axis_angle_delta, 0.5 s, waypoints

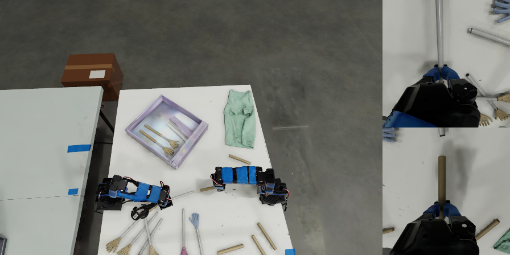R 20 -113 71, -2 -16 -99, 99 15 -4, 12. L -51 108 46, 2 7 -100, -95 -32 -4, 8. Camera -162 14 911, 47 -1 -88, 0 -100 1

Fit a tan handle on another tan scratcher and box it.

right position: 0.0 0.0 0.1; rotation: 0.61 -0.36 -0.70 0.2; gripper: 0.0
left position: 1.6 -1.0 -0.7; rotation: -0.14 0.13 -0.98 6.9; gripper: 0.0
